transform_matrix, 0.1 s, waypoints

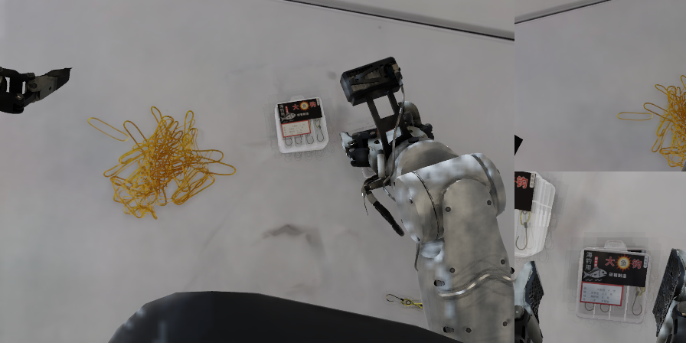R 487 -101 68, 53 29 -80, 49 -87 1, 84. L 458 340 233, 80 -24 -55, -28 -96 0, 120. Camera 175 6 1032, 23 4 -97, 17 -98 0
right matrix: 0.693 0.494 0.525 0.487 0.399 -0.870 0.291 -0.101 0.601 0.008 -0.799 0.068; gripper: 0.084
left matrix: 0.533 -0.281 0.798 0.458 -0.154 -0.960 -0.236 0.340 0.832 0.003 -0.555 0.233; gripper: 0.120

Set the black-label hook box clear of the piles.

right matrix: 0.694 0.492 0.525 0.484 0.394 -0.871 0.294 -0.110 0.602 0.003 -0.799 0.068; gripper: 0.085
